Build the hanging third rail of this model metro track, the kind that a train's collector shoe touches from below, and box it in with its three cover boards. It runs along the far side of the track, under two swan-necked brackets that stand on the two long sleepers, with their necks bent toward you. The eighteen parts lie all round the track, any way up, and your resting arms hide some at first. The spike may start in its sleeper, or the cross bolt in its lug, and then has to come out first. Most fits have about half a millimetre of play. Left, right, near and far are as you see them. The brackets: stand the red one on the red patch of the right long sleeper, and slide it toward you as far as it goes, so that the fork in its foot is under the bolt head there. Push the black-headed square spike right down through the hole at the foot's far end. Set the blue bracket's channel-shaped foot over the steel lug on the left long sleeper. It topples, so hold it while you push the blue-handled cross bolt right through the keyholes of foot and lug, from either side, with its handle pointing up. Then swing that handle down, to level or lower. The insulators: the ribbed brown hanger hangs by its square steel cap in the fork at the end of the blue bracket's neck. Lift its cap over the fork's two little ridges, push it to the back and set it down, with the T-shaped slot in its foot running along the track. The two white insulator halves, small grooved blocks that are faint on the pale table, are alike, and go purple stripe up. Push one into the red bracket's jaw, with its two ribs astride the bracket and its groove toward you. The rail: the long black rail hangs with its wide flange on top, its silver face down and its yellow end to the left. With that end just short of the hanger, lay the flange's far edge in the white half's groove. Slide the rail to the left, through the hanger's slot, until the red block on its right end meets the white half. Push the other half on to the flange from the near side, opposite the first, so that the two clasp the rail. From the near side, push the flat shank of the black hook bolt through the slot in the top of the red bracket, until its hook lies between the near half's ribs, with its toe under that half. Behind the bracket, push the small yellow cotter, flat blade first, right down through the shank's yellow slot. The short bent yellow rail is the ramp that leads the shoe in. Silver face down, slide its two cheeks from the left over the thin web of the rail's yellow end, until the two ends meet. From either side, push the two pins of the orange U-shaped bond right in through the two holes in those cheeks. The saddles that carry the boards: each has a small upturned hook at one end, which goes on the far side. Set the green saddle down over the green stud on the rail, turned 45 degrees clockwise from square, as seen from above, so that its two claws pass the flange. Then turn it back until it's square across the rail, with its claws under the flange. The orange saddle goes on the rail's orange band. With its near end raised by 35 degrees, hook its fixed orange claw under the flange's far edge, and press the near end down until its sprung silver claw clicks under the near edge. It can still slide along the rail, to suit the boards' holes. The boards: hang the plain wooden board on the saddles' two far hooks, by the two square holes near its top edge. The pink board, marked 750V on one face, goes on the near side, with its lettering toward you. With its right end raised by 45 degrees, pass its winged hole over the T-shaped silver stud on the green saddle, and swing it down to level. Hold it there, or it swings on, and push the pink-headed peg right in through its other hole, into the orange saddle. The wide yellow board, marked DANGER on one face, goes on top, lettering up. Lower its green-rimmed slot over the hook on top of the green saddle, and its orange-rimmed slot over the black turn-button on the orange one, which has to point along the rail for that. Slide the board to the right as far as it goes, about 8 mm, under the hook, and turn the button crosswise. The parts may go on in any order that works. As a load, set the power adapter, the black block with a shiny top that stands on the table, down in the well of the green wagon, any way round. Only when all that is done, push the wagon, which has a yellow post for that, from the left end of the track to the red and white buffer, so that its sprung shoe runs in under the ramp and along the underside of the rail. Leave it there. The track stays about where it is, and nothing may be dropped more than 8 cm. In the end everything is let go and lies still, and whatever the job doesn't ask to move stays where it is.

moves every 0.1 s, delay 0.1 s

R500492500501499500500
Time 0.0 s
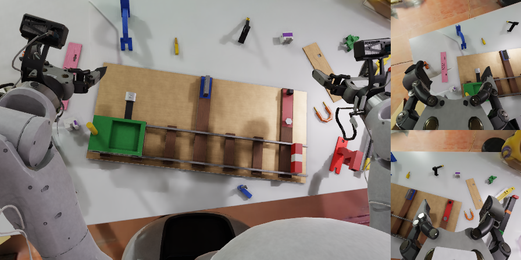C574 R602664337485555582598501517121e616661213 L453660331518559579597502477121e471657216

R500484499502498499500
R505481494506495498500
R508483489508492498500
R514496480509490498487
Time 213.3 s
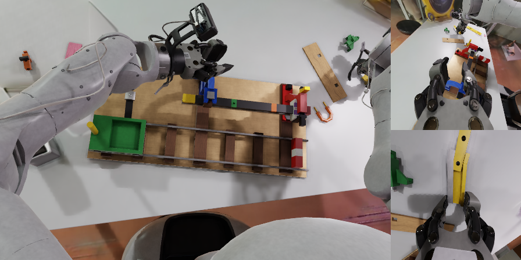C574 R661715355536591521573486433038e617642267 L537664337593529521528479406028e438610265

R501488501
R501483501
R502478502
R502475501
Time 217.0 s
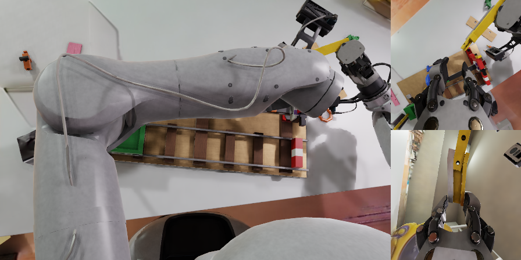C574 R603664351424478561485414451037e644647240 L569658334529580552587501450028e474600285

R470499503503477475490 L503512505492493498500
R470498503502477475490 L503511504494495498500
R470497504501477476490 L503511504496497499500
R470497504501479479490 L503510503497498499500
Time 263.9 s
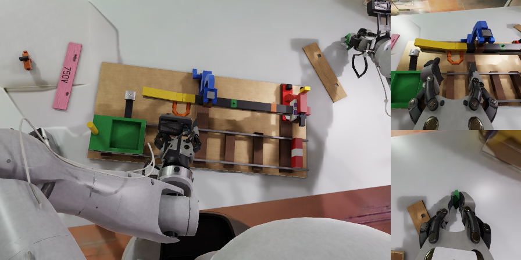C574 R648705386499570572600500501014e639629268 L512692308510541591600497491063e444619264

R503479500
R503476500
R503484500
R503494500
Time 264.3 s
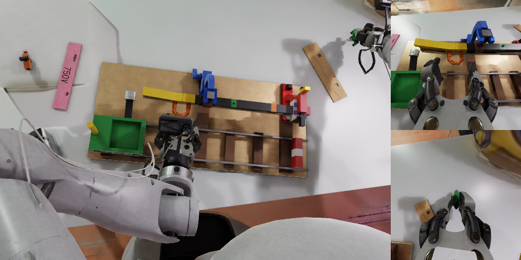C574 R648697386499570572600500501014e645627265 L512692308510541591600497491063e444619264

R502500499
hold
R502499500
R502499500
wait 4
R494499498 L497494496
R487498496 L493489493
R474498492 L482484499496498499500
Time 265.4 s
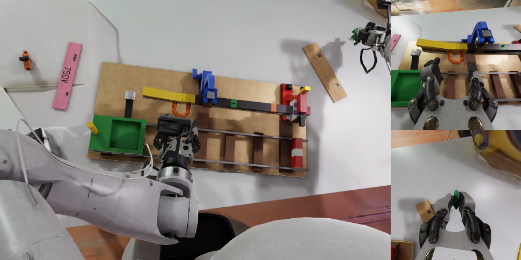C574 R647697385500570572600500500014e646628264 L511691307509541591600497491063e442617264

R465498488 L472479508493497499500
R455497484500500500490 L458478517491496499495
R450496483500501499490 L448480522489496500495
R445496482500501499490 L442483526489495500492
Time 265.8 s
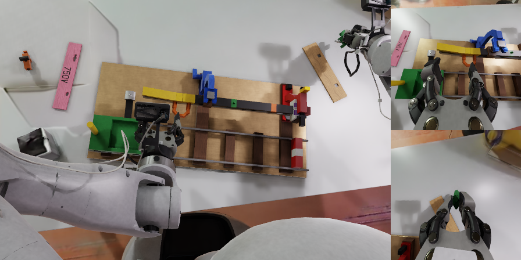C574 R634695381502570572600500497014e648630260 L497685310506553585600494496060e433603261

R443496481500501499490 L441486527490495500494
R440497481500501499490 L439490526490495500492e485450479
R440496481500501499490 L438491527490494500494e489458479
R440496481500500500490e478516502 L437492528490495501492
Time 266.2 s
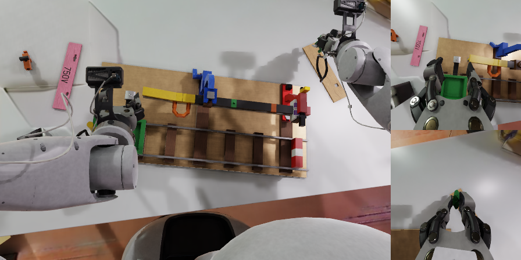C574 R610693373508570571600497492014e643634260 L471682321501570572600493505050e424580253

R441496482500500500490e475517503 L438494527490495501495
R446500483499502501490 L437496527489494501493
R449501485 L438497527489494501494
R459506488500500500490 L438499527489495501493
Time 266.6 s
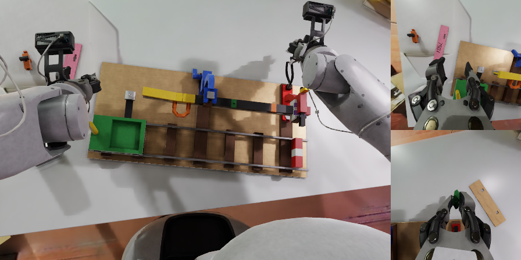C574 R591692367511570570599496488014e635639261 L447682331497581558599494514041e423573250

R467510491e475515497 L439503525489495500495
R479518494e477518491 L438508525489495501500e511507521
R485526494 L440514523488495501500
R493524496 L450521520489495501500
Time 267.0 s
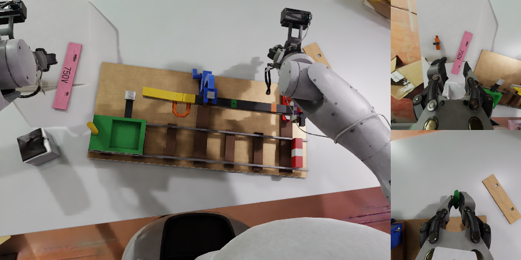C574 R582698365511570571599496489014e627644260 L423685341495590543598496521037e427575257

R496520498 L458526517490496501500
R498514499 L473526510493498501500
R498511499e488510491 L483522507496498502500
R497505499e489509491 L494517504
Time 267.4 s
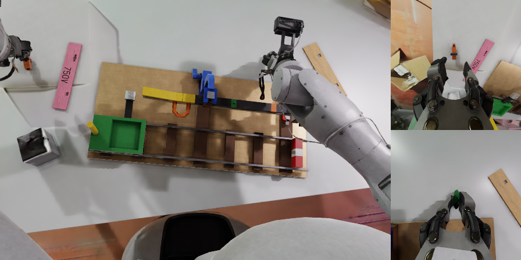C574 R582704364511570571599496489014e624646259 L411693347492594534597499525037e434584266

R497504497 L498512504
R497501499 L500506501
R498500500 L502502500
R498500500 L502500500
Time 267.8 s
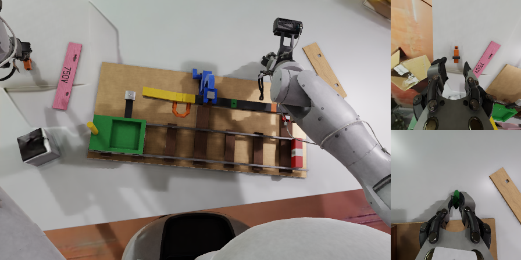C574 R581705364511570571599496489014e622648257 L409697348491594533597500526037e436589268

hold
hold
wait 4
R500502500
R500505500
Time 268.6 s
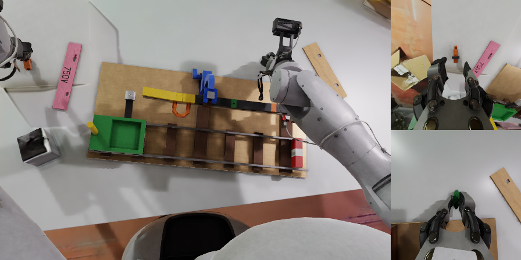C574 R581705364511570571599496489014e621648257 L410697348491594532597500526037e436589268

R500506500
R500505499
R500503499e494505495
R499501499e494504495
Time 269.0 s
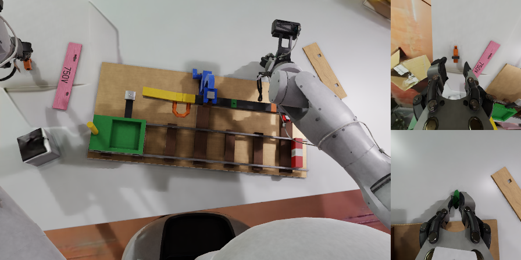C574 R581707364511569571599495489014e620649256 L410697348491594532597500526037e436589268

R499502498500501500514
R499501500500500500514
R500500500500500500511
hold
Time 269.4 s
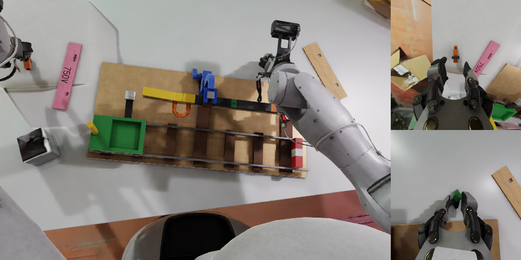C574 R581707364511570571599496489026e619650255 L410697348491594532597500526037e436589268

hold
hold
hold
R500498499497498500500
R500496499495495500500
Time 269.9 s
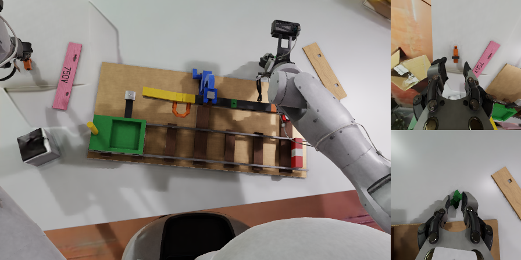C574 R581707363510571569599496490027e620649257 L410697348491594532597500526037e436589268

R501492501490488498500
R501493500483483497500
R505491503481480497500
R506492504480478497500
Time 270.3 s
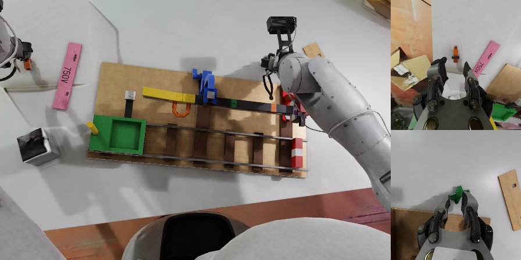C574 R579706362498583555599495512027e624644262 L410697348491594532597500526037e436589268

R507493504481480496500
R504494504484483497500
R499495503489489499500
R500497503493494499500
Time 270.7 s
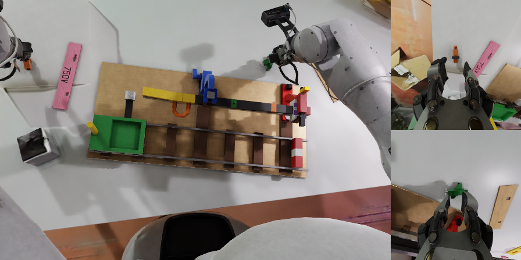C574 R581705362489595529592498540027e622634272 L410697348491594532597500526037e436589268

R499499501497497499500
R498499501
R498500500
hold
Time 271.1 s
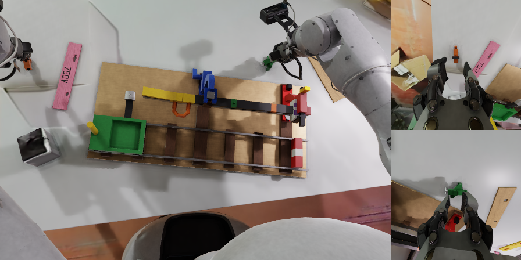C574 R581705362489596525590499544027e619631275 L410697348491594532597500526037e436589268

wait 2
R499504501500502500495
R499509502500505500495
R498509502500503500495
R498507501
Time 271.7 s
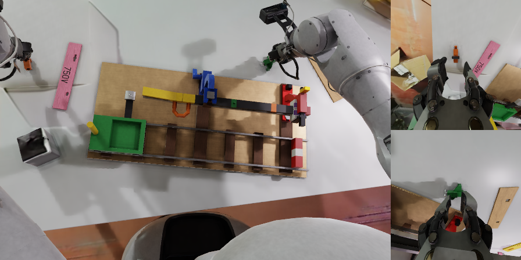C574 R580707363490596525592499540022e617631276 L410697348491594532597500526037e436589268

R499505501
R499503501
R499501501500500500479
R499500501500500500479
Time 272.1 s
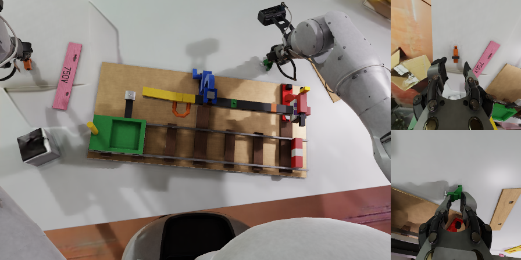C574 R580709363490596525592499540015e616631276 L410697348491594532597500526037e436589268

R499500501500500500492
R500500501500500500492
R500500501500500500492
R500497500
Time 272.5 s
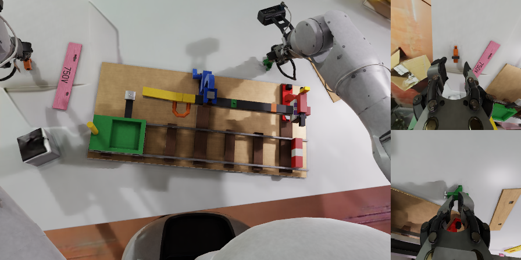C574 R580709363490596524592499540009e616631276 L410697348491594532597500526037e436589268

R499494500
R501488500
R502484500
R502479502
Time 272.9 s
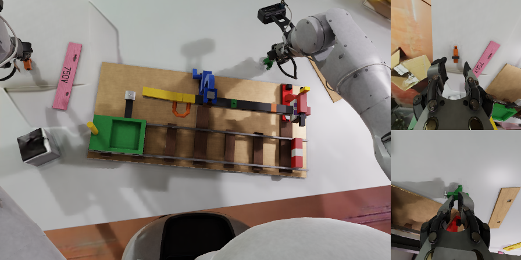C574 R580706363490597524592499540009e617631276 L410697348491594532597500526037e436589268

R502476502
R501484502
R501494501
hold
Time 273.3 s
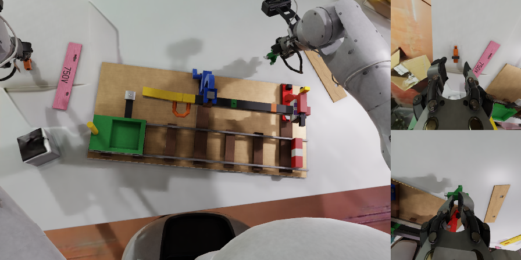C574 R579699363490596525592499540009e619630277 L410697348491594532597500526037e436589268

R502500500
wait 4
R499492498
R498485496
R490472489501498501492
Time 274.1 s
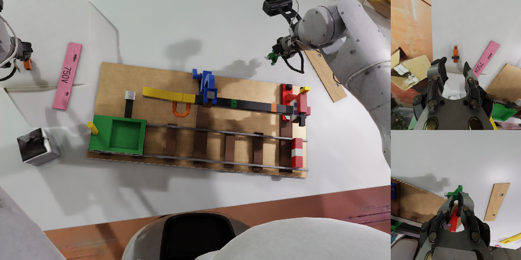C574 R580697362490597524592499540009e620629276 L410697348491594532597500526037e436589268

R484462482501497501492
R477458473502493500492
R473459467502489500492e520488501
R468470461501487499492e518487502
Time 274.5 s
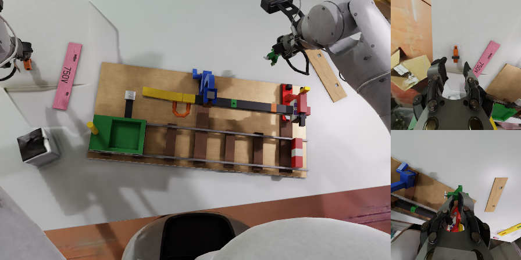C574 R572682353488596524589500546009e625629275 L410697348491594532597500526037e436589268

R470479459502487497492
R464493454502487499492
R462503451501487500492
R466512454500491499492e499499501
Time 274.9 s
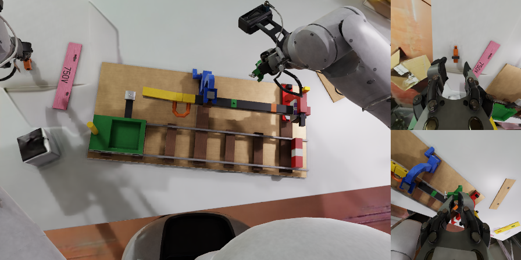C574 R555675334484596523578498562009e629626275 L410697348491594532597500526037e436589268

R469515459500494499492e496498503
R478515473501496499492
R485515482
R493513491
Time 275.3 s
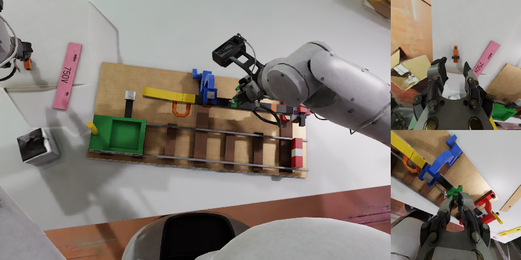C574 R547680323484596523576497565009e628626276 L410697348491594532597500526037e436589268

R496511495e503490505
R498506499e503488506
R503502503
hold
